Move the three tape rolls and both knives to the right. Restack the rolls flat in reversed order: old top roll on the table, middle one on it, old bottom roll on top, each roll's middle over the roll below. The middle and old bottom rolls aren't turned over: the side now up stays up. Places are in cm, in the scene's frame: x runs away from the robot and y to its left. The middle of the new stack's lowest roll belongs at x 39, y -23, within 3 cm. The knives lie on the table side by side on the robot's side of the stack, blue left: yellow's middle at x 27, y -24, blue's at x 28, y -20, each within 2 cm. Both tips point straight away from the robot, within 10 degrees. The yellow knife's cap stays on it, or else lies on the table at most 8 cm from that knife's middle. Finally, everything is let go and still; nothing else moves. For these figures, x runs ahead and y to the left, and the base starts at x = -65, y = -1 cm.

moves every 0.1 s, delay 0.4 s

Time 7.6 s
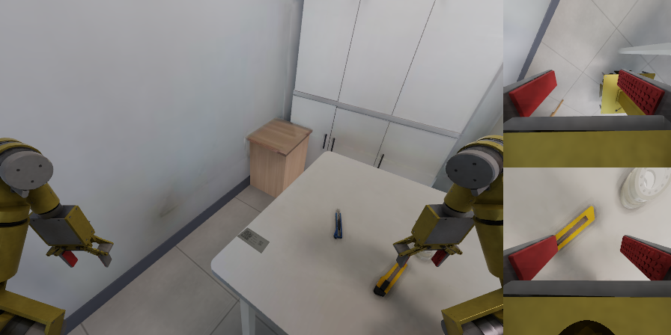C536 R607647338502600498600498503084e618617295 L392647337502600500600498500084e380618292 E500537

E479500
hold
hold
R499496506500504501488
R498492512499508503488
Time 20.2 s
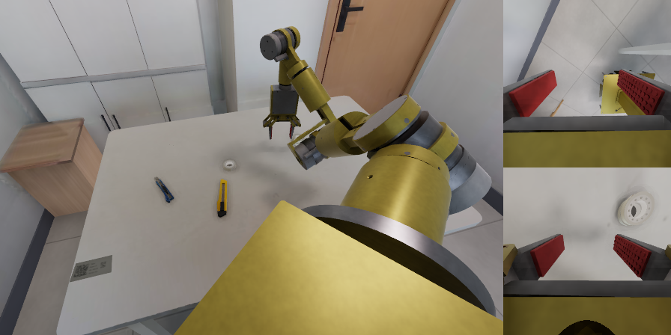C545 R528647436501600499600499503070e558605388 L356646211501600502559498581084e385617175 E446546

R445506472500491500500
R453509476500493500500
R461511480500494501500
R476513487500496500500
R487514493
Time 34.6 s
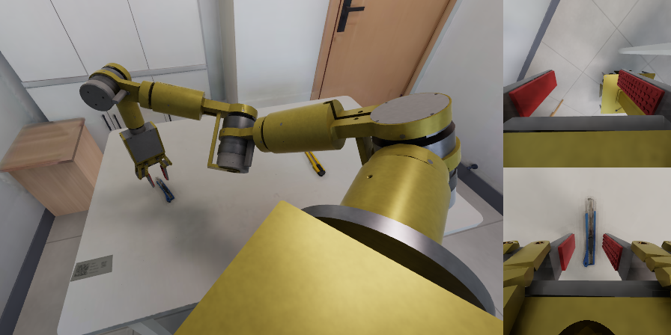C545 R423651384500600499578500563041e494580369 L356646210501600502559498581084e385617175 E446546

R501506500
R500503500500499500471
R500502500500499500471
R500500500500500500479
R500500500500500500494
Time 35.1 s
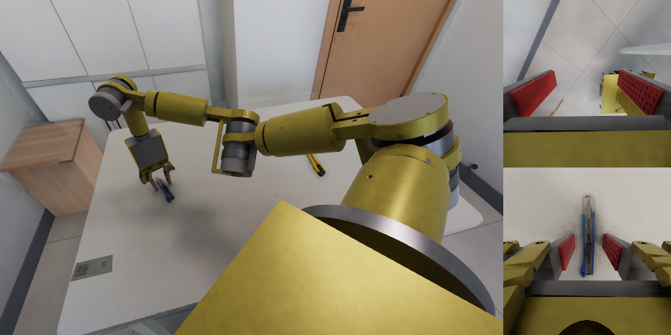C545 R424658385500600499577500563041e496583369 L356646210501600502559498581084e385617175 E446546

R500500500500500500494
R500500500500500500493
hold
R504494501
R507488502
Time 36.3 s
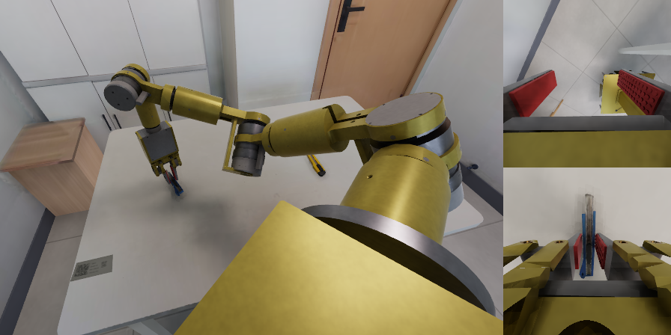C545 R435652388500600500579500561019e504589375 L356646210501600502559498581084e385617175 E446546

R560498517500506500490
R560499517500506500490
R560499517500506500504
R561500517500506500500
R561502517500506500500
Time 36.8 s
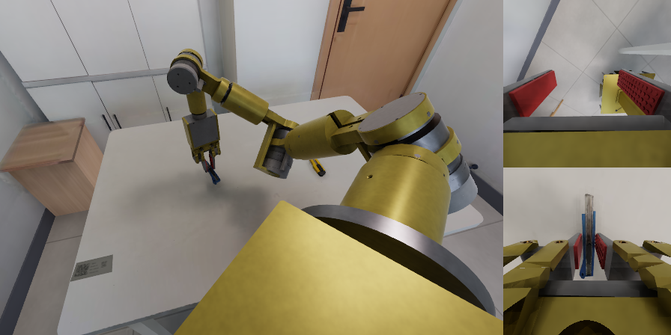C545 R467647397500600500585500553019e527601384 L356646210501600502559498581084e385617175 E446546

R561503517500506500490
R561503517500506499490
R561505517500506499504
R561506516500506500500
R559508516500507500500
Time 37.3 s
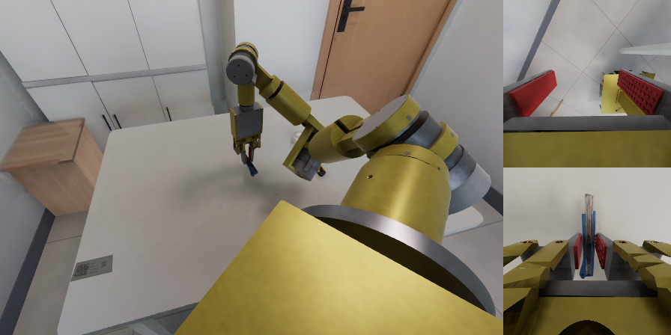C545 R500647407500600499590501543019e552608386 L356646210501600502559498581084e385617175 E446546

R558511516500506499490
R548513512500505499490
R538513509500504500504
R525512506
R514511503500502500500
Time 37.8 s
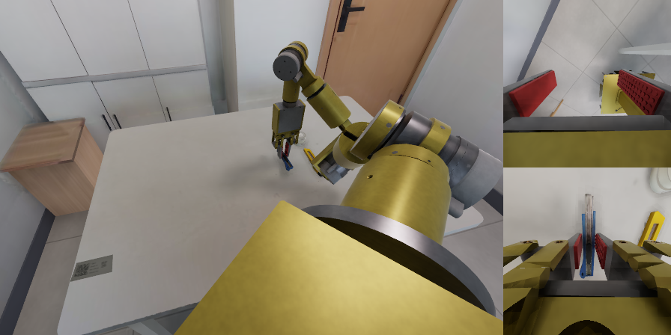C545 R532650416500600500594500533019e575611382 L356646210501600502559498581084e385617175 E446546

R507509501500502500490
R503507500
R501505500500500499504
R500504500e495505497
R500502500e495505497
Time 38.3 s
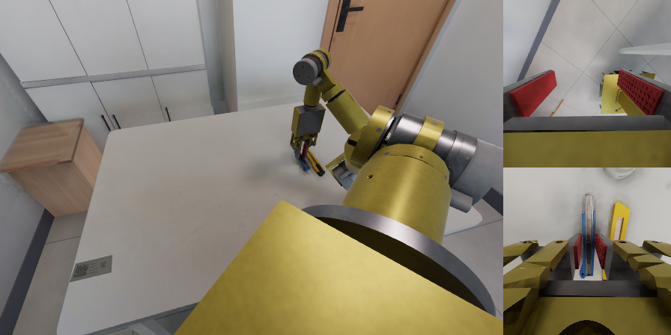C545 R546655420500600500596500528019e585613376 L356646210501600502559498581084e385617175 E446546

R499501499500500501490
hold
R500500500500500500504
hold
hold
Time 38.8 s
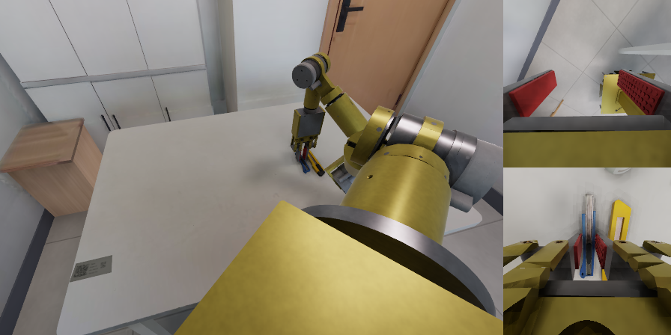C545 R547658421500600500596499527019e585615375 L356646210501600502559498581084e385617175 E446546

R500500500500500500514
R500500500500500500513
R500500500500500500511
R500499500500500500505
R502489500
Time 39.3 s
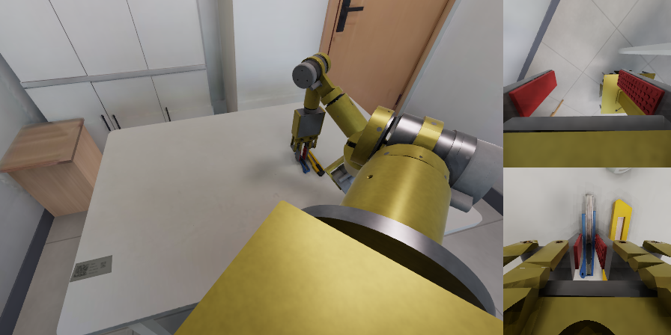C545 R547658421500600500596500527019e585615374 L356646210501600502559498581084e385617175 E446546

R503479501
R513469505
R523461508
R533465511501500500540
R541471513501500500540
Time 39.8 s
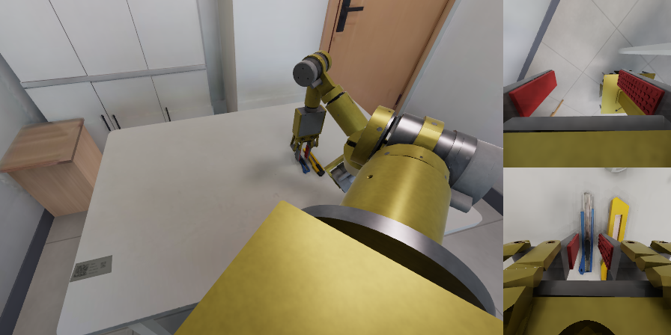C545 R548657420501600499596500527029e584615375 L356646210501600502559498581084e385617175 E446546

R535480511500500500540e526478503
R527487509500501500525e526480500
R517493504500501499514
R504498501500500500507
hold
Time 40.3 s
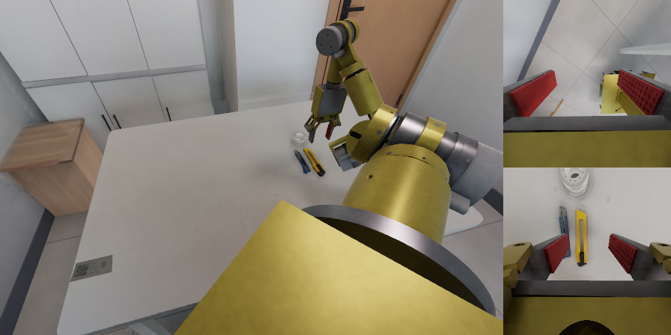C545 R562639425500600501596500528058e588605381 L356646210501600502559498581084e385617175 E446546

hold
hold
hold
hold
hold
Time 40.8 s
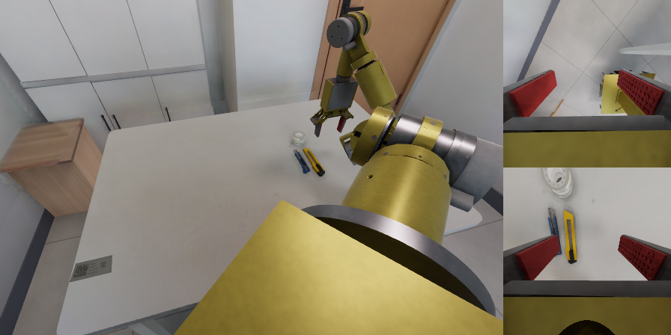C545 R569635427501600500596499527080e595600381 L356646210501600502559498581084e385617175 E446546

hold
hold
hold
hold
hold
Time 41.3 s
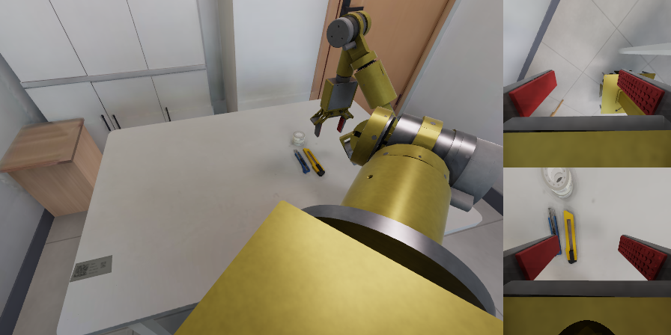C545 R569635427501600500596499528080e595600381 L356646210501600502559498581084e385617175 E446546

hold
hold
hold
hold
hold
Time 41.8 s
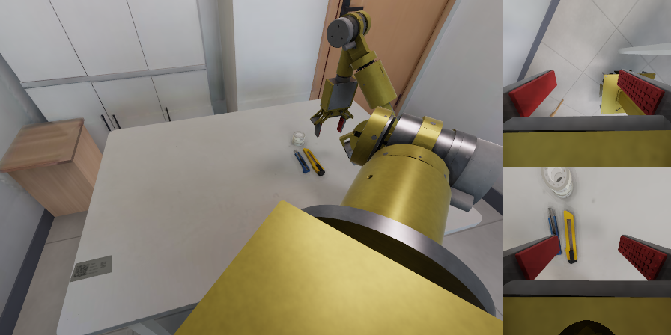C545 R569635427501600500596499528080e595600381 L356646210501600502559498581084e385617175 E446546

done
